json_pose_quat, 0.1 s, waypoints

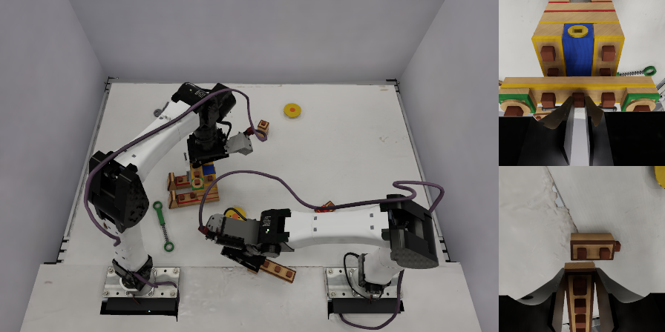R 45 3 94, 10 27 -96, 92 -38 -1, 32. L 290 157 180, 2 0 -100, -98 -18 -2, 13. Camera -167 21 965, 49 -1 -87, 0 -100 1
{"right": {"position": [0.045, 0.003, 0.094], "rotation": [0.087, -0.823, -0.548, -0.119], "gripper": 0.032}, "left": {"position": [0.290, 0.157, 0.180], "rotation": [0.005, -0.769, 0.639, -0.009], "gripper": 0.013}}

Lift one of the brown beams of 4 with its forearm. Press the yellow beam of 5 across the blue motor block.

{"right": {"position": [0.045, 0.003, 0.077], "rotation": [0.076, -0.828, -0.543, -0.118], "gripper": 0.000}, "left": {"position": [0.289, 0.157, 0.179], "rotation": [0.002, -0.770, 0.639, -0.007], "gripper": 0.000}}
